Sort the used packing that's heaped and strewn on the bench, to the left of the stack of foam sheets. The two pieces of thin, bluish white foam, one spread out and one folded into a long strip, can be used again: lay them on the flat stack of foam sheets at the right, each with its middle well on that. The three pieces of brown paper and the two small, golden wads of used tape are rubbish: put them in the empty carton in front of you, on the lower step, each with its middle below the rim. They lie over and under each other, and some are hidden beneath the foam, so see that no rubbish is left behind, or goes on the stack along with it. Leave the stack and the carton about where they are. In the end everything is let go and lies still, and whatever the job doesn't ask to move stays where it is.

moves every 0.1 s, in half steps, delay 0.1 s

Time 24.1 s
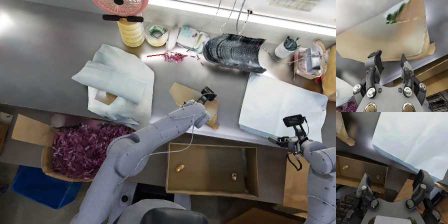C578 R640728274490592539598501522120e633686170 L552759304522593529577502436047e475672248

L502512499
L501510498
L501510498
L501512498
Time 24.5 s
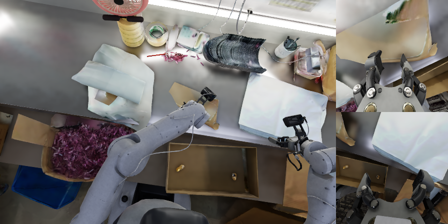C578 R640728274490592539598501522120e633686170 L552761304522593529577502436047e475673248

L501512498
L502510499
L502510499
L502512499
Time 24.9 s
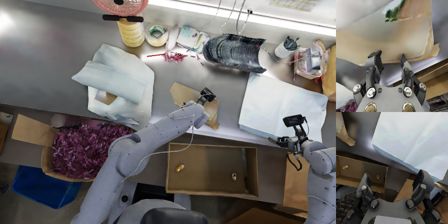C578 R640728274490592539598501522120e633686170 L553763304522593529577502436047e475674248

L500500500
L500500500500500500500
hold
hold
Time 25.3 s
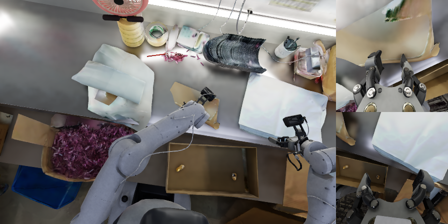C578 R640728274490592539598501522120e633686170 L553763305523593530577502436047e476675248

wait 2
L499502498500500500460
L499502498500500500460
L498500501500500500465
L499498502500500500485
